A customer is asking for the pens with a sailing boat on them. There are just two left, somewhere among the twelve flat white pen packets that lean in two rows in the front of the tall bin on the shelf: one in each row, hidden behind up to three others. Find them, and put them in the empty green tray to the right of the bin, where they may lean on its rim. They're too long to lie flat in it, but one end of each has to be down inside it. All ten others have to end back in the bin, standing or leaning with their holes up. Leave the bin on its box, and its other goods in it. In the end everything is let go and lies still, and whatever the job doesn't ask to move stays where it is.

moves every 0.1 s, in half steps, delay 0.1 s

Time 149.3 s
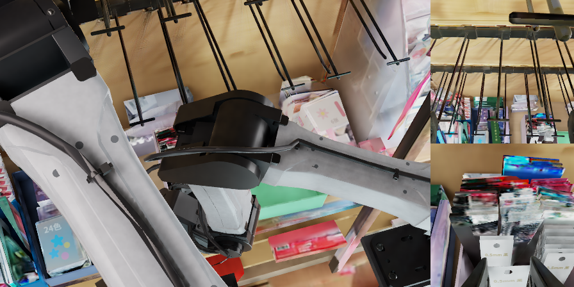C562 R492738364484552584596490525033 L456601347475553581595499531098

R493440427464498510500
R493440420462498509500
R492442416459500511500
R493444414457500510500
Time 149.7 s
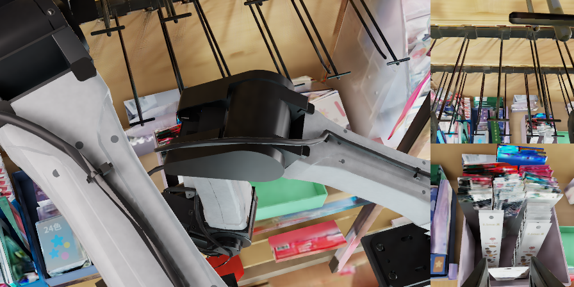C562 R496729354488565575596488526033 L456601347475553581595499531098

R495446415453502509500
R497446415451502508500
R497448413451502508500
R502440411450500506500
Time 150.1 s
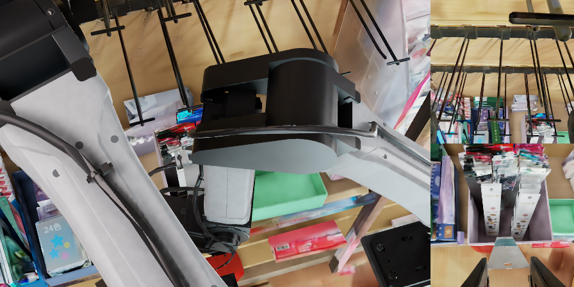C562 R499720344491578562596490526033 L456601347475553581595499531098

R507430410451500504500
R507422423455500505500
R509424430458500506500
R531448461469502507500
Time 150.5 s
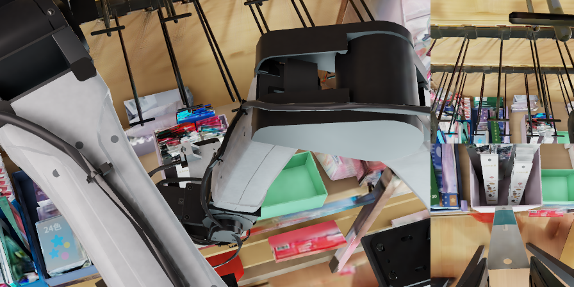C562 R502708334495589546596492527033 L456601347475553581595499531098

R550468494481504509500
R585486522490506505500
R604490542496506505500
R613488547499504504500
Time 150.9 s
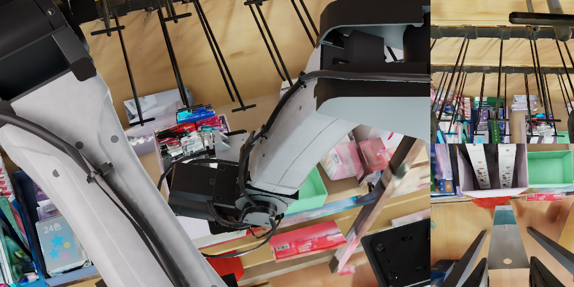C562 R513703334494592538597496523033 L456601347475553581595499531098

R615488548501502502500
R609506540501498498500
R603524532500496492500
R572554524503492490500
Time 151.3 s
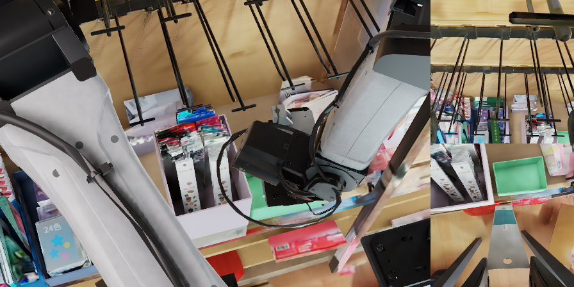C562 R533703344496591541599498515033 L456601347475553581595499531098

R544578522507490492500
R518606522509490492500
R504618528512492493500
R497620530514492494500
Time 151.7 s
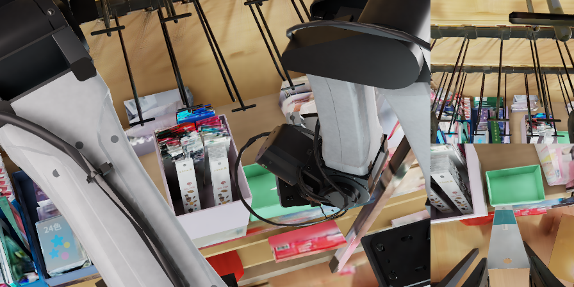C562 R536717349493588546599499517033 L456601347475553581595499531098

R497616530516494496500
R505592518510494495500
R505570510506494495500
R502534507
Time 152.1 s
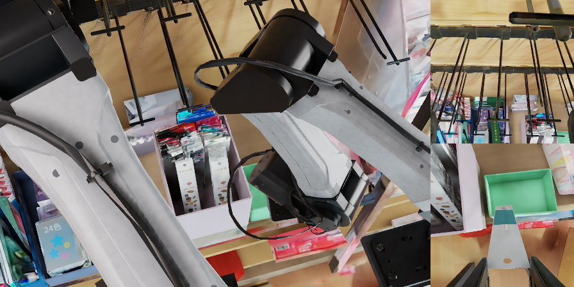C562 R534736353491585552598498519033 L456601347475553581595499531098

R500514506
R501502502
hold
hold
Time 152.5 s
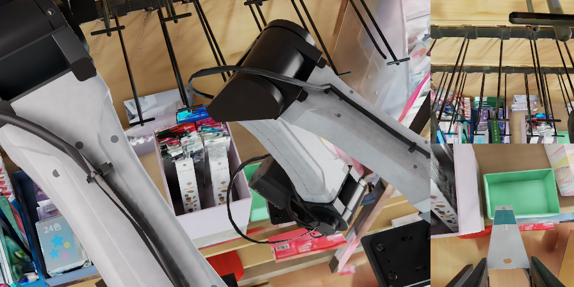C562 R534739354491584553598498520033 L456601347475553581595499531098

hold
hold
hold
hold
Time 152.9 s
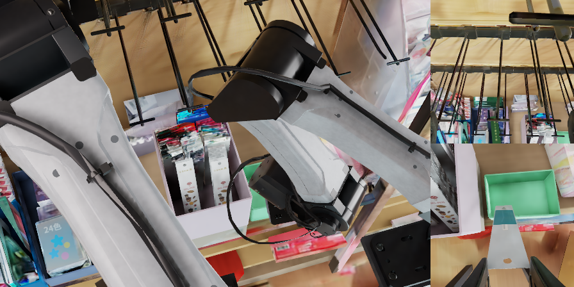C562 R534739354491584553598497521033 L456601347475553581595499531098

hold
R497516510502500501509
R492534519
R489564530504496499500
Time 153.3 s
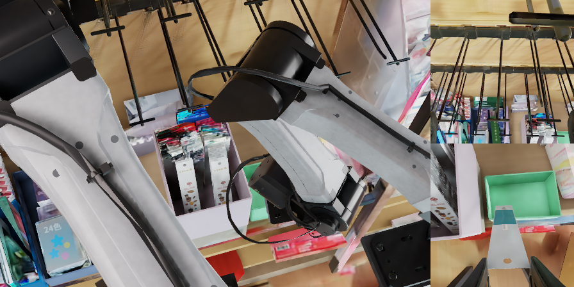C562 R534740355491584554598498521033 L456601347475553581595499531098

R482586538508492500500
R487594529506492500500
R493590517502492499500
R493580496498494499500
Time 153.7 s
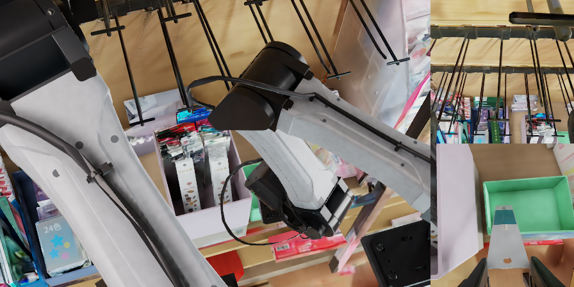C562 R532755361489581558598497522033 L456601347475553581595499531098

R493576483496494501500
R497568468496496501500
R503562457
R502554453
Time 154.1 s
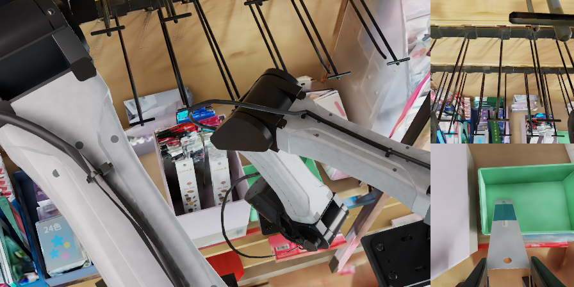C562 R532767360489581558597497523033 L456601347475553581595499531098

R507548458
R504542466496502501500
R505538470494504500500
R501524482496504501500
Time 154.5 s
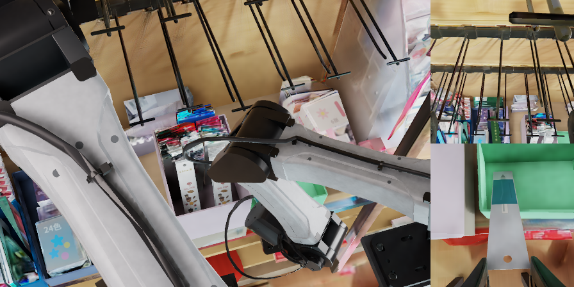C562 R533775354489582557597496525033 L456601347475553581595499531098

R500510494
R501504496498502501514
R502502494498502501513
R500502494498500501507
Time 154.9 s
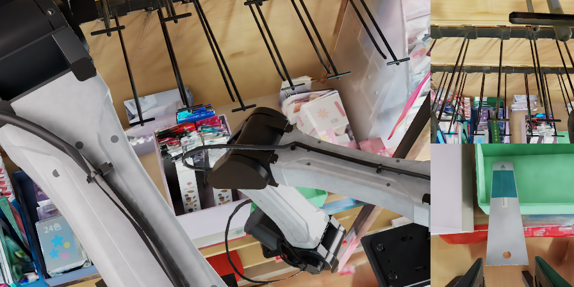C562 R534777353489582556597496524042 L456601347475553581595499531098

R500502494
R500502494
R498502493
R488476498499500504500
R480450504500502506500
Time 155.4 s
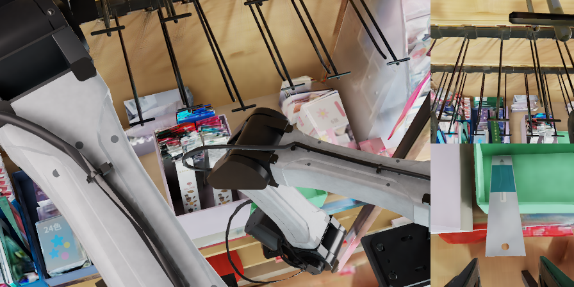C562 R534777353489582556597496524046 L456601347475553581595499531098

R478416504500500506500
R462390509503500511500
R459374512503500509500
R465372510
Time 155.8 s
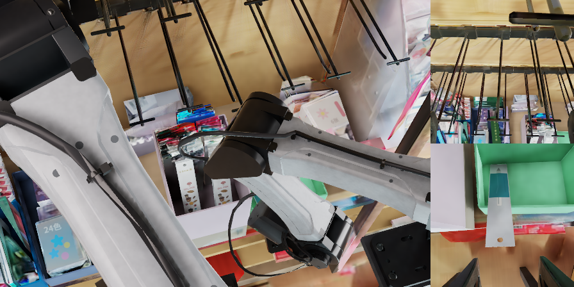C562 R535765352490582556597496523046 L456601347475553581595499531098

R459372512
R455378511503500503500
R416400516514498510507
R381420520522496517507
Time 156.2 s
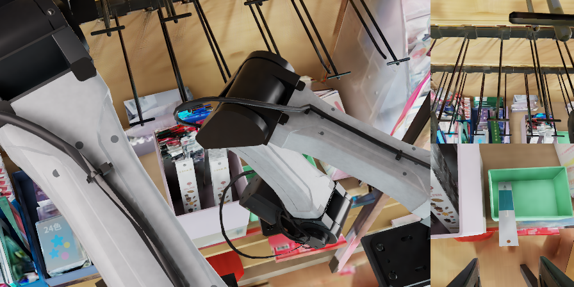C562 R530746354490582556597496524047 L456601347475553581595499531098

R385460519526494510509
R401484522528494504506
R429504547524500503500
R452516569522506503500
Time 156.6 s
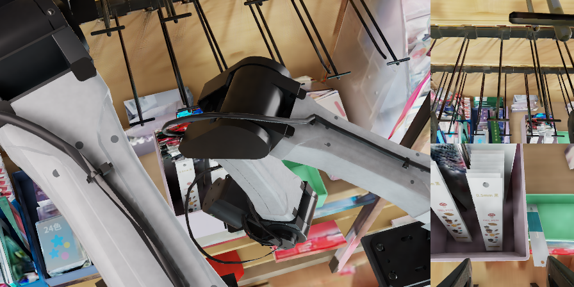C562 R512742356483575564596498528058 L456601347475553581595499531098

R476526559515506498500
R488524546512504495500
R492512525507502496500
R496504511506500495500
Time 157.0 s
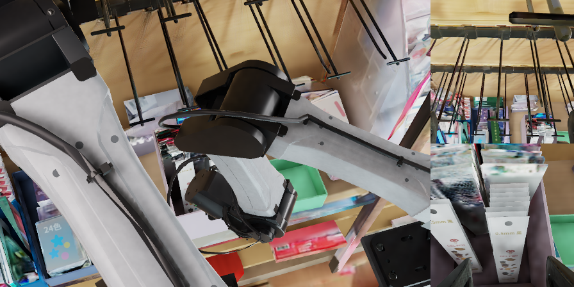C562 R506746364483570569597499525058 L456601347475553581595499531098

R504500507
R506500506
R505502506
R505500506
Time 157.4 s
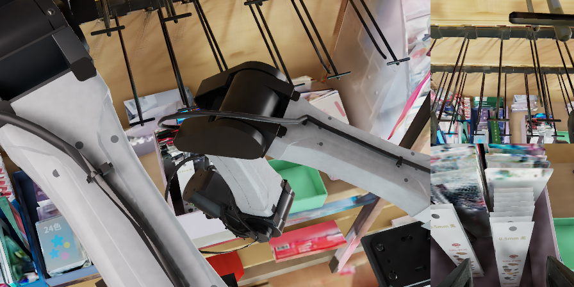C562 R506746365483569570597498525058 L456601347475553581595499531098

R505500504
R503500503
hold
hold
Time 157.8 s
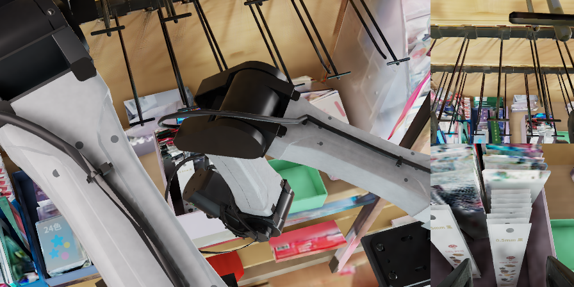C562 R506746365484569571597496525058 L456601347475553581595499531098

hold
R498506508498498501500
R493512517
R490516524
R486518525495496503500
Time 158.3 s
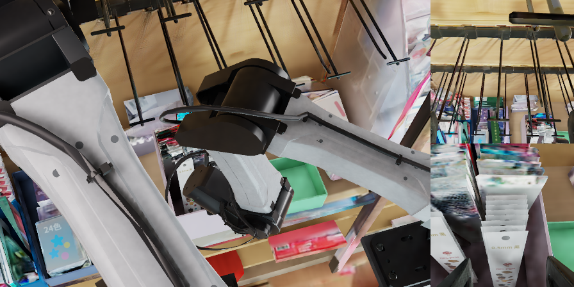C562 R506747368485568571597496524058 L456601347475553581595499531098

R488516526498496501500
R490514524
R492510512
R491506503
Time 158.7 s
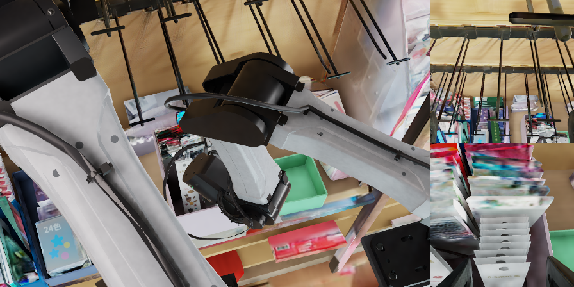C562 R506749373486568572597496523058 L456601347475553581595499531098

R490504497
R491504495
R493504496
R493502496
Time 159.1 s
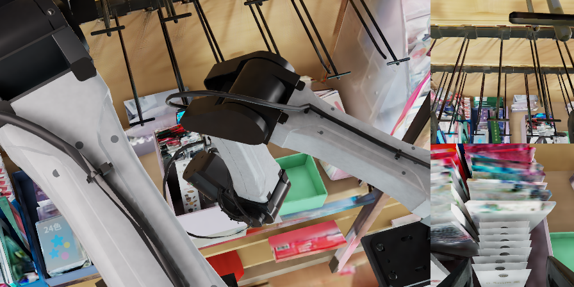C562 R506749373486568571597495524058 L456601347475553581595499531098

R493502496
R494500498
hold
hold
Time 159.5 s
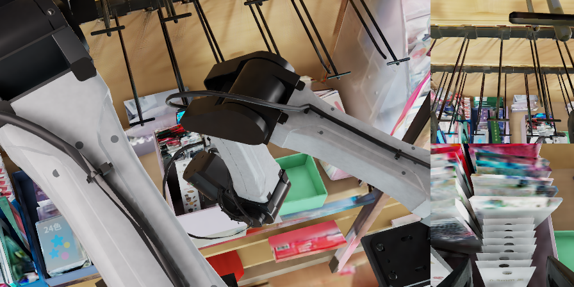C562 R505750373484569570597496526058 L456601347475553581595499531098

hold
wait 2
R500498500502500501494
R500498500502500501494
R502500499501500498488
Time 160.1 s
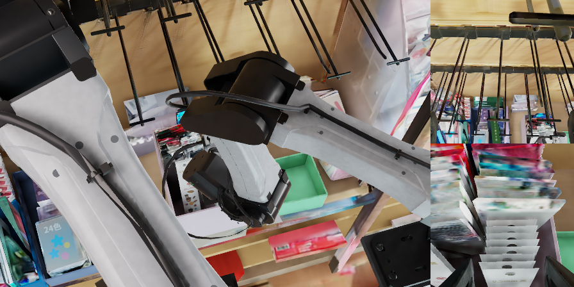C562 R504749373483569570597497526054 L456601347475553581595499531098

R502502499501502498488
R502502499501502498488
R502502499501500498488
R502500499501502498488
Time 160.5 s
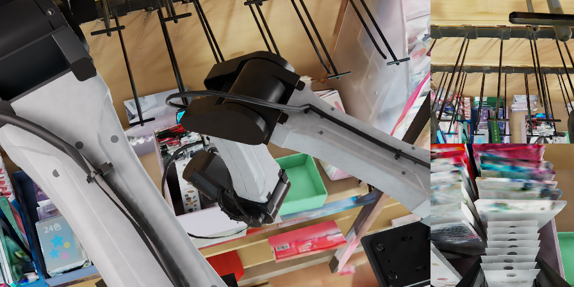C562 R504749373483569570597497526036 L456601347475553581595499531098

R502500499500502500488
R504500501500502500494
R504500501500502500494
R495476494504500501494
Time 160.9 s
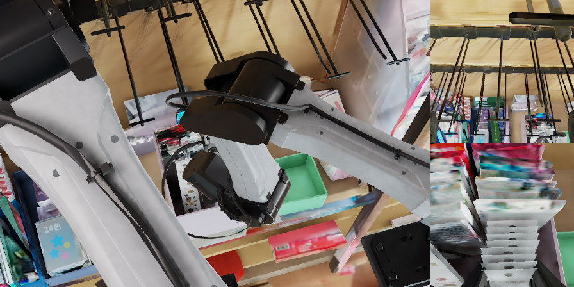C562 R504749373483569571597497526033 L456601347475553581595499531098

R486450490507500504504
R469436484509500505500
R443424481510498509500
R398432479509498513500
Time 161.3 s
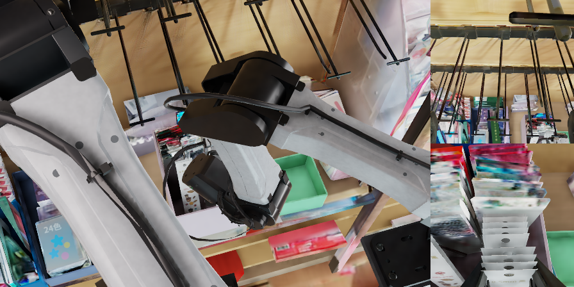C562 R505746371486567572597493525033 L456601347475553581595499531098

R367444483507498519500
R392484484504500516500
R429512487502502515500
R470530497501504509500
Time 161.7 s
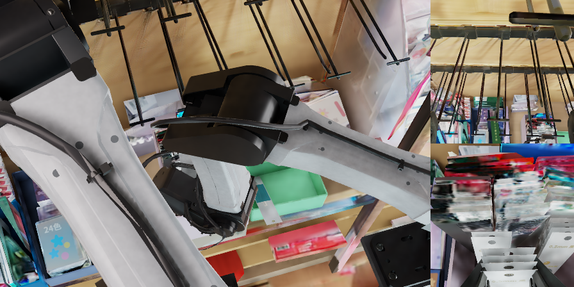C562 R489743367482565574596495527033 L456601347475553581595499531098

R499550498
R506536502
R496512507
R495510503497498503514
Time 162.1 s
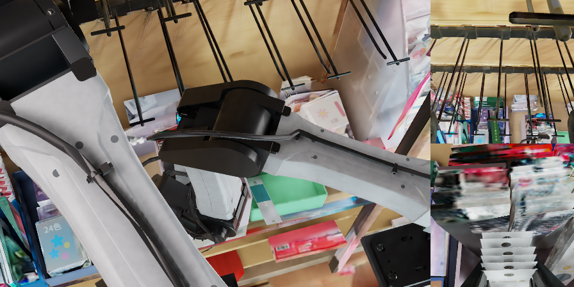C562 R489748367484564575597495525033 L456601347475553581595499531098

R496510499495496503513
R495508496495496503508
R492502498497496503500
R492502500
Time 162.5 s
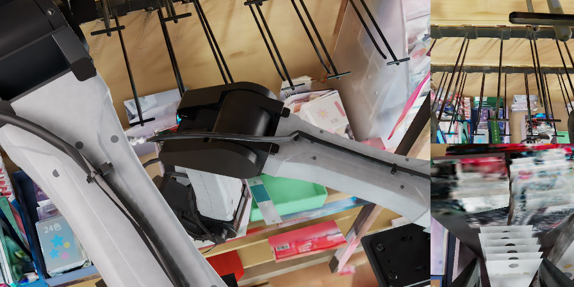C562 R490749367484565574597494526045 L456601347475553581595499531098

R492502500
R494484486496498505500
R496464472498500506500
R511456464
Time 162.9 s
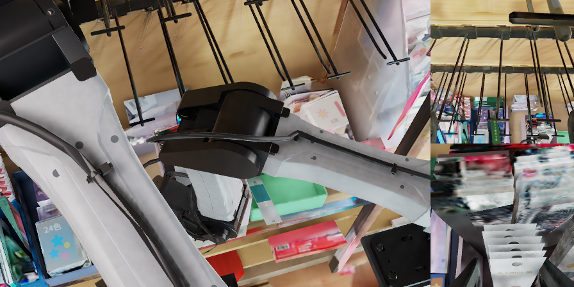C562 R491750366484566573596495526045 L456601347475553581595499531098

R505442464501502511500
R522442496498502512509
R546452527495502509509
R553466539493502504508
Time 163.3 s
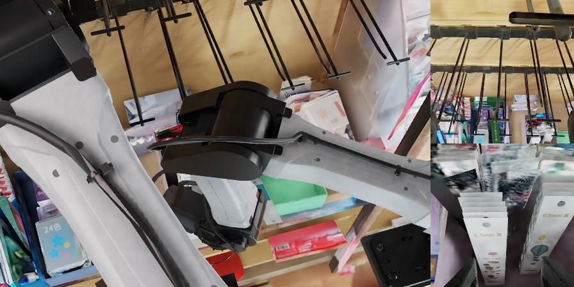C562 R498746361483567572596496527052 L456601347475553581595499531098

R550474542494500500500
R515490534
R489506530500494500500
R480506519500494500500
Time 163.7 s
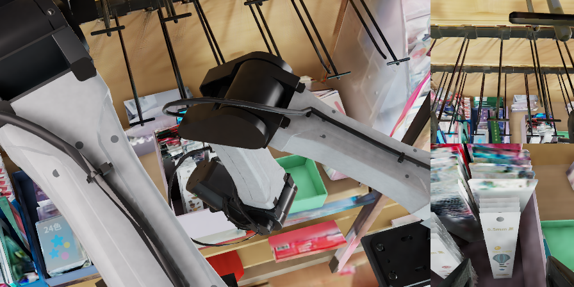C562 R507745368485570570597497524057 L456601347475553581595499531098

R487506509
hold
hold
hold
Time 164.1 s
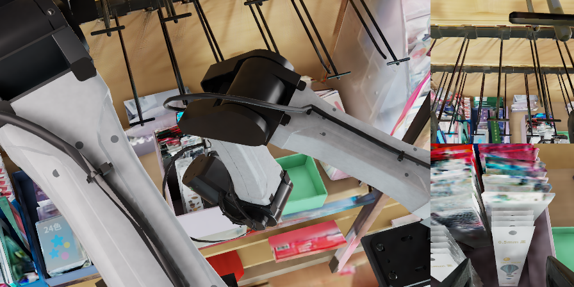C562 R505746370483569570597497526057 L456601347475553581595499531098

hold
R503506509
R503510518499502498500
R499512525
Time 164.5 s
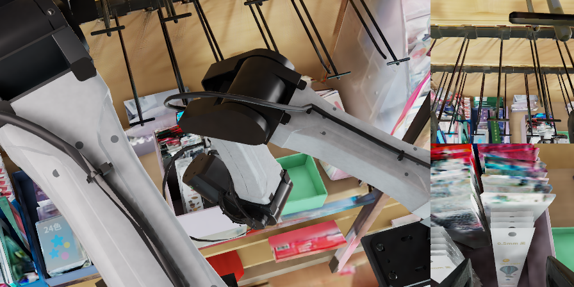C562 R505746370484570570597497526057 L456601347475553581595499531098

R494508527500504500500
R492504519
R496502507
hold
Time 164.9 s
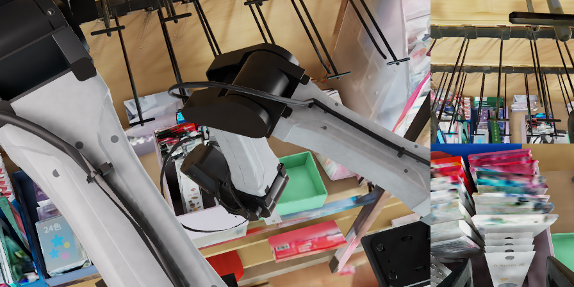C562 R504747375485570570597497524057 L456601347475553581595499531098

hold
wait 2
R501500498500500500494
R500500500500500500494
R500500500500500500488
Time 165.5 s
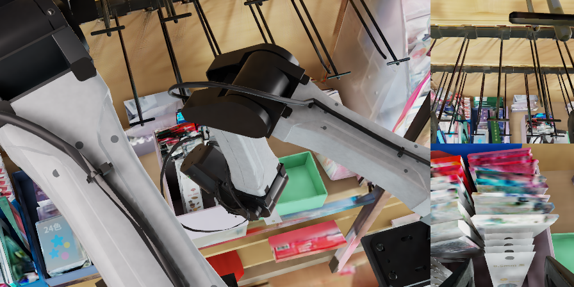C562 R505748374485570570597496524054 L456601347475553581595499531098

R500500500500500500488
R500500500500500500488
R500500500500500500488
R500500500500500500488
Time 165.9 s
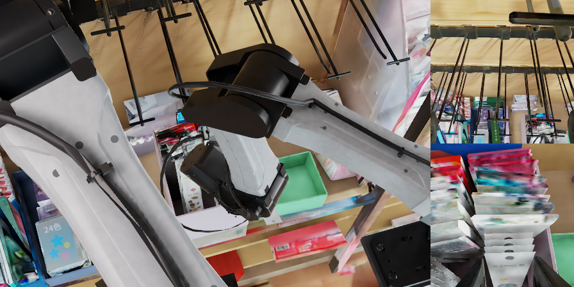C562 R505748374485570570597496524036 L456601347475553581595499531098

R500500500500500500488
R500500500500500500488
R500500500500500500494
R500500500500500500494
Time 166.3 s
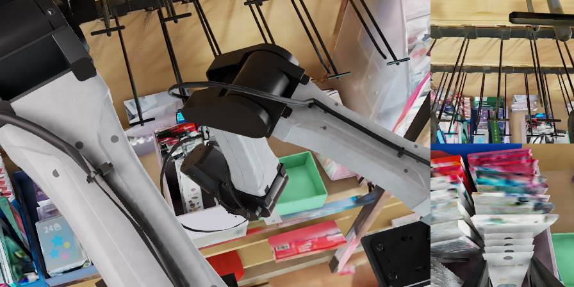C562 R505748374485570570597496524032 L456601347475553581595499531098

R494478492501500502494
R488456484503500505504
R485438473503500505500
R473420465504500507500
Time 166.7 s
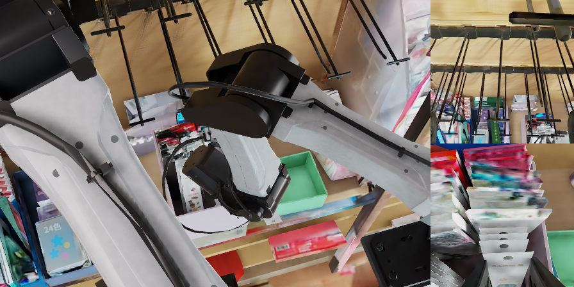C562 R507747372487571569597495524032 L456601347475553581595499531098

R427420473508500515500
R393430480509500519500
R404468479506502514500
R419492477503502509500
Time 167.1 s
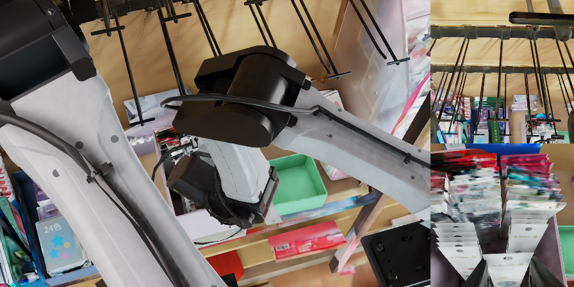C562 R499741366485571569596493527033 L456601347475553581595499531098

R443508487503504509500
R466524496505506510500
R492538498505506506500
R505542497504506501500
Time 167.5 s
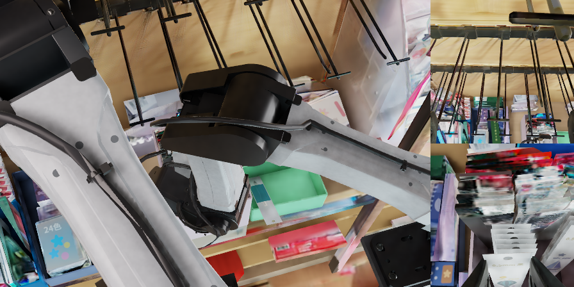C562 R490744364482570569596497528033 L456601347475553581595499531098

R502524501
R498508506501502502500
R500506500499500502514
R499506498498500501514
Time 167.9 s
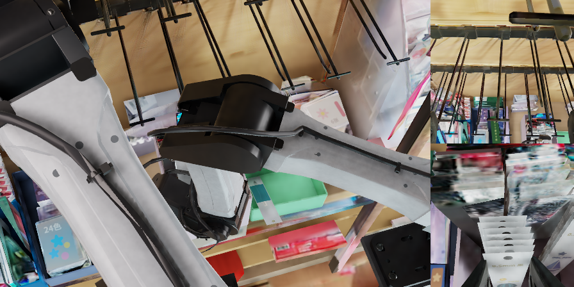C562 R491748365484569570596495526035 L456601347475553581595499531098

R499504498498500501509
R494500498
R494498500
R494498500
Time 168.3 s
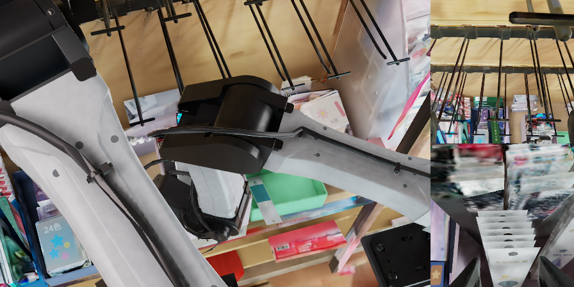C562 R491749365484570570596495527046 L456601347475553581595499531098

R497480489501500504500
R499462477
R519458485503502503500
R517448499506504508500
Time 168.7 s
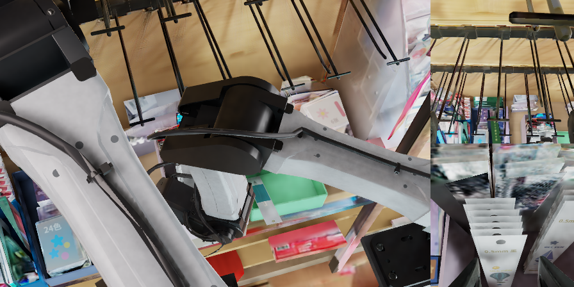C562 R495749362486571569596493527046 L456601347475553581595499531098

R545464518506504506509
R578484526506504502509
R579492535505502497508
R571500534502500492500
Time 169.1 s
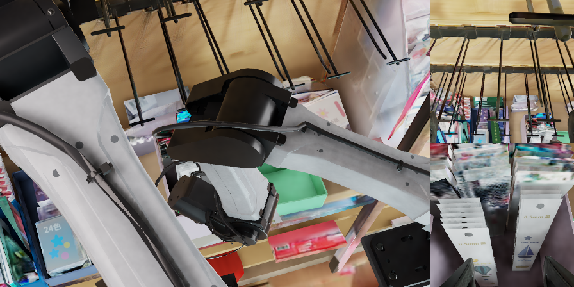C562 R502745364483569571597498525055 L456601347475553581595499531098

R531506530502498494500
R494504532504496499500
R487502521
R488498513
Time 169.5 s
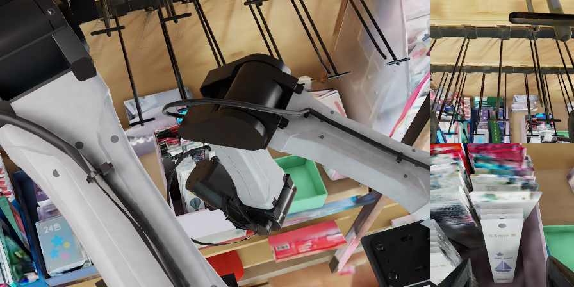C562 R506746369484568572597497524058 L456601347475553581595499531098

R498498506
R501500502
R501500504
R503500503
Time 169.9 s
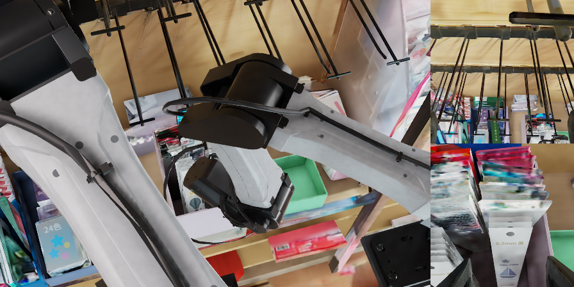C562 R505746370483567572597497525058 L456601347475553581595499531098

hold
hold
hold
hold
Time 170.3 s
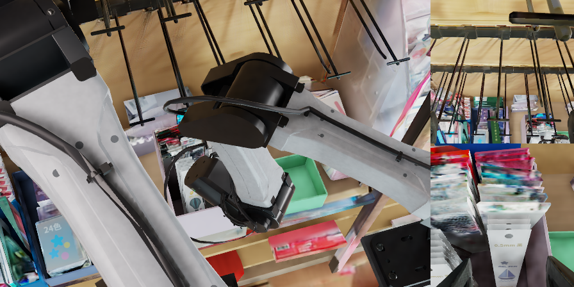C562 R505746371483567573597497525058 L456601347475553581595499531098

R499496498506500500500
R497490497514500502500
R498484499526500504500
R502480501537502503500
R504482501537502501500
